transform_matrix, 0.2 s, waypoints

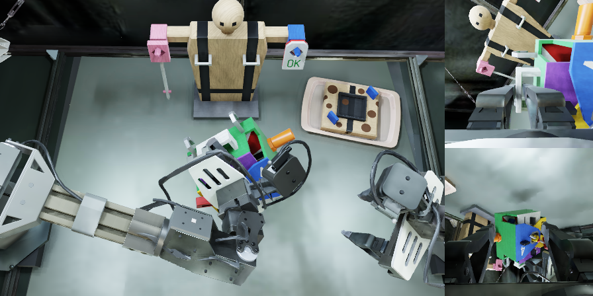R -25 -184 202, 32 56 -77, -87 49 0, 60. L 83 41 223, 90 13 -41, -29 -53 -80, 8. Camera -176 27 808, 40 0 -92, 2 -100 0
right matrix: -0.378 -0.870 0.318 -0.025 -0.667 0.494 0.558 -0.184 -0.642 -0.001 -0.766 0.202; gripper: 0.060
left matrix: 0.320 -0.291 0.902 0.083 -0.841 -0.525 0.129 0.041 0.436 -0.800 -0.412 0.223; gripper: 0.008

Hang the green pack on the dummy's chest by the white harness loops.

right matrix: -0.378 -0.870 0.318 -0.025 -0.667 0.494 0.558 -0.184 -0.643 -0.001 -0.766 0.202
left matrix: 0.201 -0.224 0.954 0.098 -0.910 -0.403 0.097 0.033 0.362 -0.888 -0.284 0.235; gripper: 0.000
